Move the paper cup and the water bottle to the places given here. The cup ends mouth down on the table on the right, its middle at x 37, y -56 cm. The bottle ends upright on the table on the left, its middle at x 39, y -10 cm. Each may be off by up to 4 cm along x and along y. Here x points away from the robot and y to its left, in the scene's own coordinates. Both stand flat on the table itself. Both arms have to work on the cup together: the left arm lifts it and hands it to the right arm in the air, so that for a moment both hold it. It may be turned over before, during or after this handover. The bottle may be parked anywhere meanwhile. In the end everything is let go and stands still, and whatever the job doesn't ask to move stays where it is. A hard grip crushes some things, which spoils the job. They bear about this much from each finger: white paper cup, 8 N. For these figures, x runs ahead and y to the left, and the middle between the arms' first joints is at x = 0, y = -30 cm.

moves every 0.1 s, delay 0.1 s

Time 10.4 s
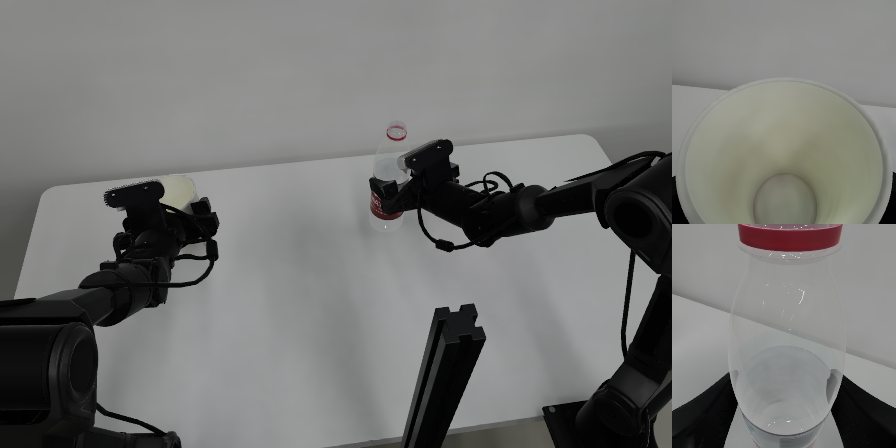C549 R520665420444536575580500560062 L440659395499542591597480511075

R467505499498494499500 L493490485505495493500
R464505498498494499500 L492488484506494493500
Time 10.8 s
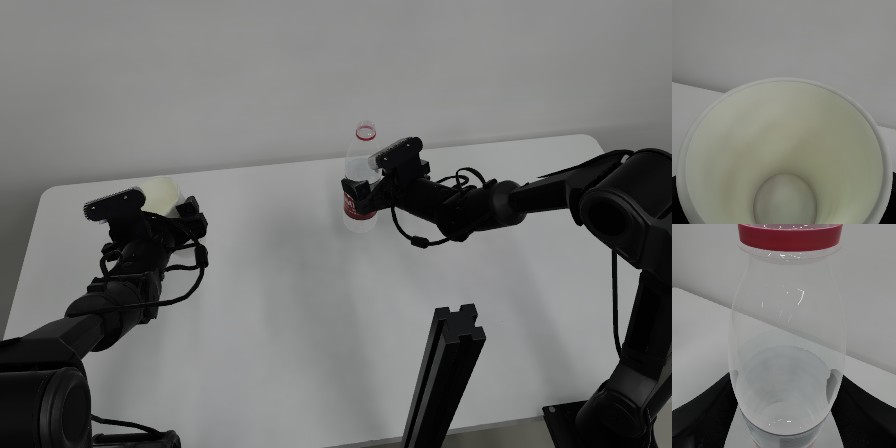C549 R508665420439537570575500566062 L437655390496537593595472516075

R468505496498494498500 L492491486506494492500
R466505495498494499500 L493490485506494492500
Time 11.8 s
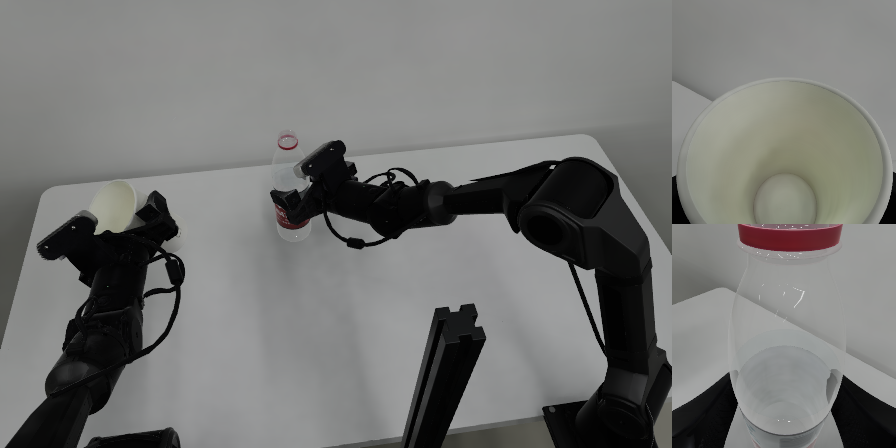C549 R479666415428537558563500578062 L431643379487520597582447522075

R461502487499493499500 L495491486506495490500
R470501489499495499500 L495495489504496492500
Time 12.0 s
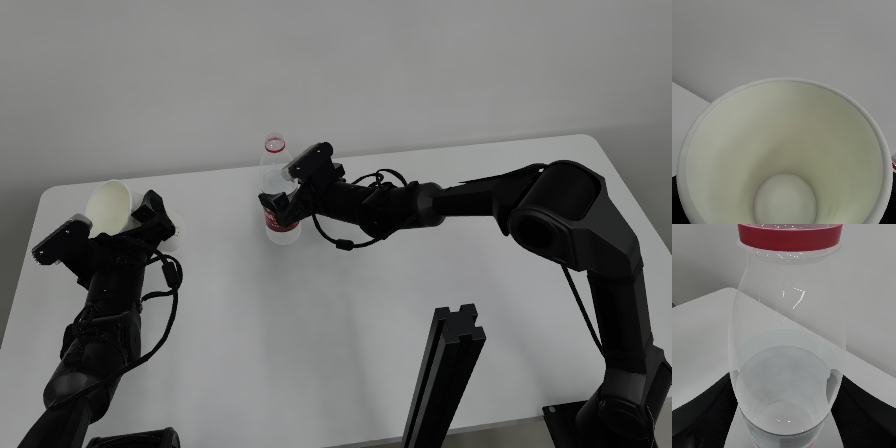C549 R473667413426538556561500580062 L431641377486517598580444521075

R470502487499495499500 L495496489504496491500
R467503486499494499500 L495494489505496490500
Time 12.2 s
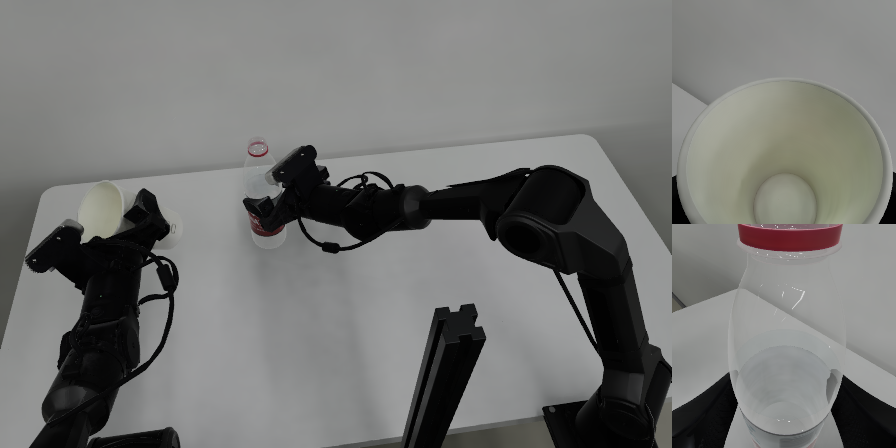C549 R468667411424538554558500582062 L430639375484514598577439521075

R464503485499494499500 L495493488506496490500
R471502487499495499500 L496496491504497492500
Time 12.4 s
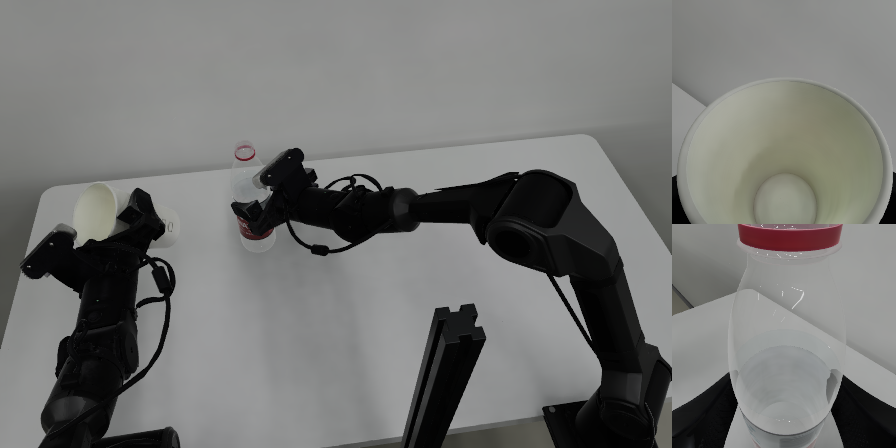C549 R462667409423538551555500583062 L429637373483511598573435520075

R477508489499496499500 L496497492504497492500
R483512492499497499500 L497498493503498493500
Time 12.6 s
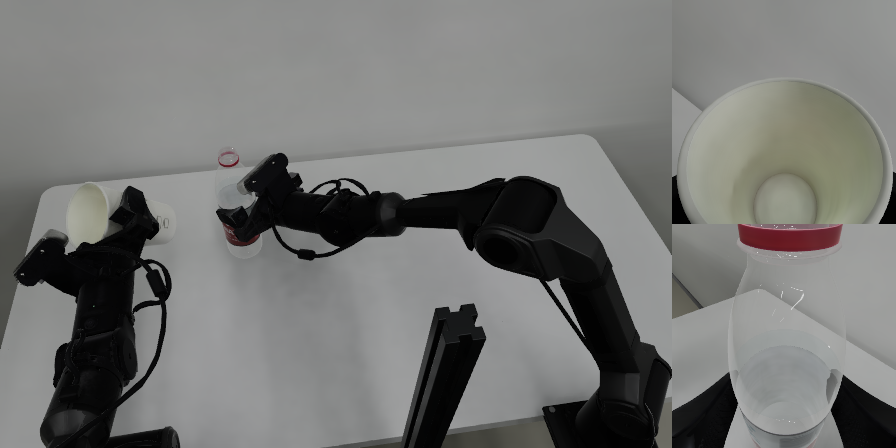C549 R457668406421538549553500585062 L429634372482508598570431519075

R486514494 L497499494503498493500
R488513495499498499500 L497500495502498494500
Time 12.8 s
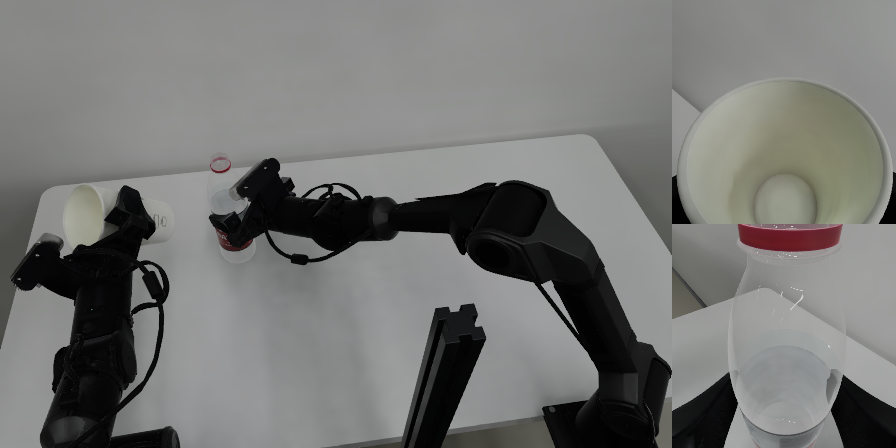C549 R454670405421539547551500586062 L428633371481506598567428517075

R490509495 L498501496501499496500
R493506497 L498502497501499497500
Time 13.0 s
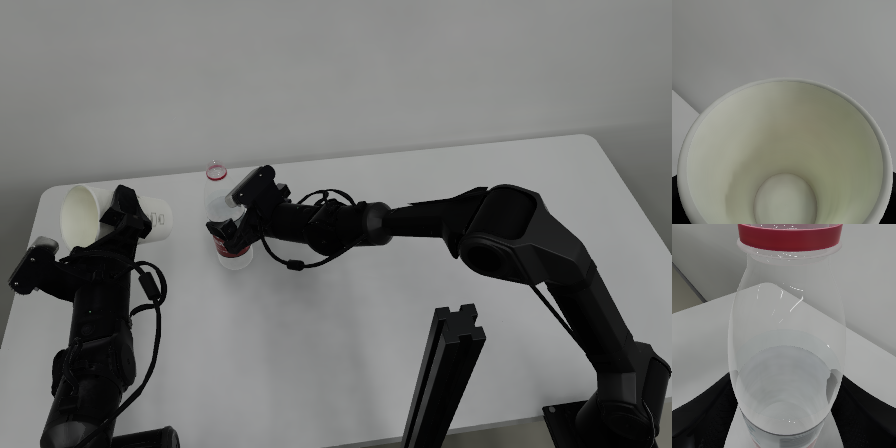C549 R453673404421540546551500586062 L428632370480504598565425517075

R496504498 L498502497501499497500
R497504499 L499502497
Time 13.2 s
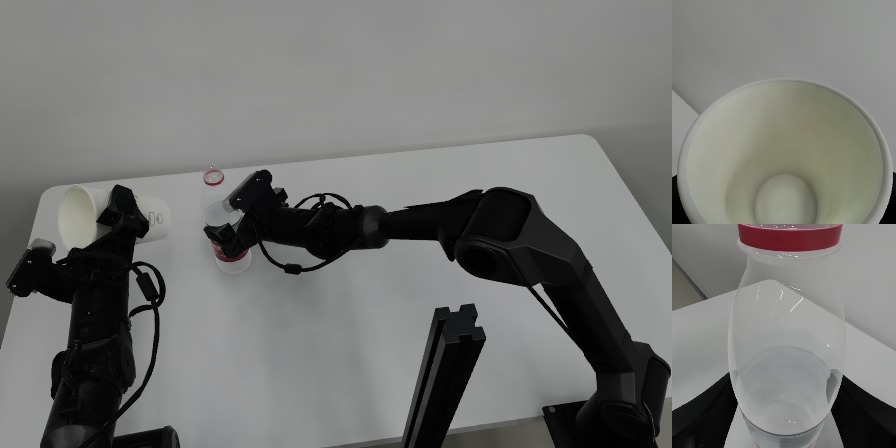C549 R452675404421540546550500587062 L428632369479504598563424516075

R498504500 L500502498501500498500
R498505500 L500502498
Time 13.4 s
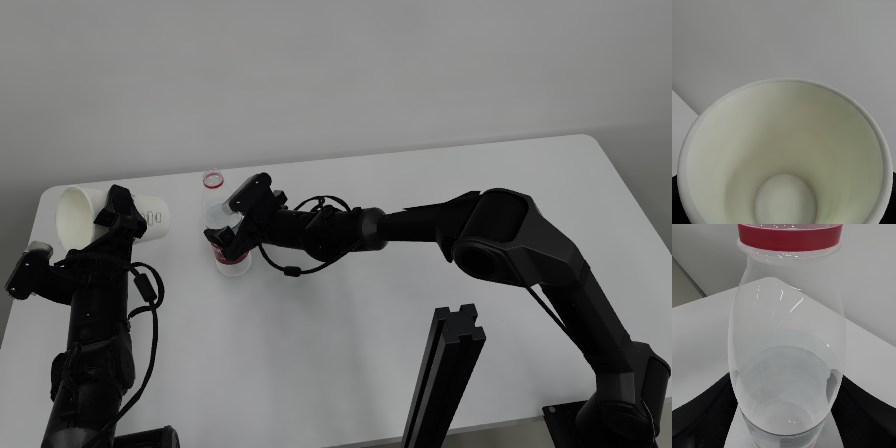C549 R452676404421540546550500587062 L427631369479503598561422516075

R498503500 L500503498
R499503500 L500503499
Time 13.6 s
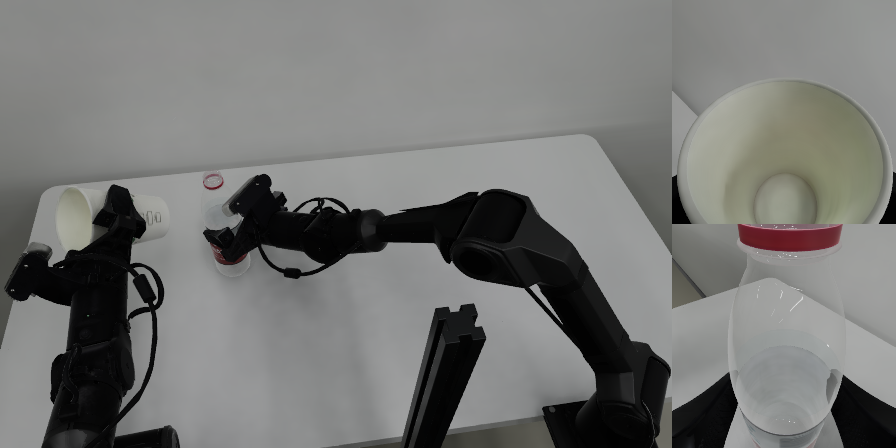C549 R451677404420539546550500587062 L427631368479502598560422515075

R499503500 L500504500
R499503500 L500505500
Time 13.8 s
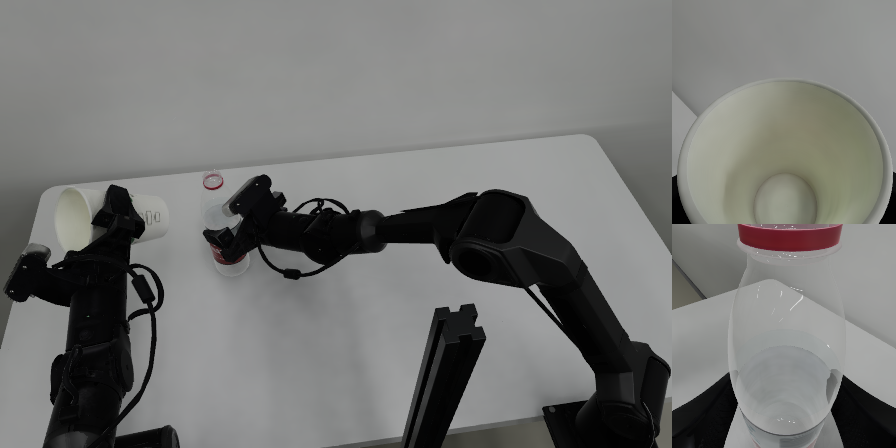C549 R451677404420539546550500587062 L427631368479502598560421515075

R500502499 L500504500
R500503499 L500504500
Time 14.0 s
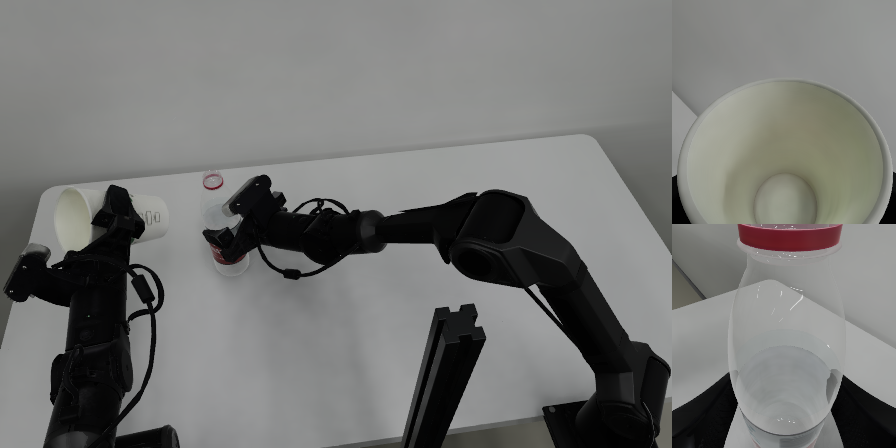C549 R451677404420539546550500587062 L427631368479502598560421515075

R500503499 L500504500
R500502500 L500504500
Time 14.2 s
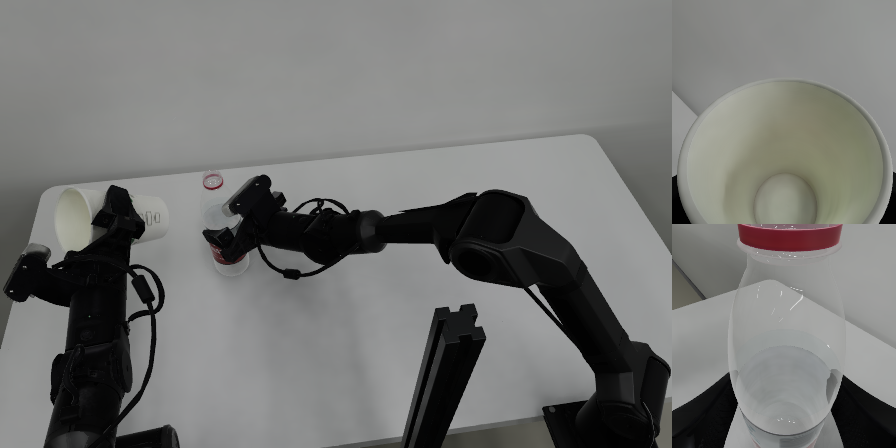C549 R451677404420539546550500587062 L427631368479502598560422515075

R500502499 L500503500
R500502499
